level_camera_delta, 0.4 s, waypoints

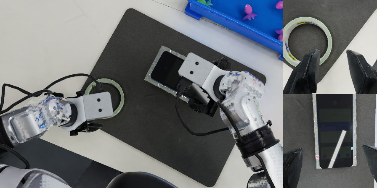R 124 906 188, -33 91 25, 48 -6 88, 82. L -93 929 124, 49 87 7, 16 -1 -99, 35. Camera 990, 0 98 18, 100 0 0

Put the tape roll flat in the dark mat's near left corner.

R500500500500500500501 L499492502500500499501
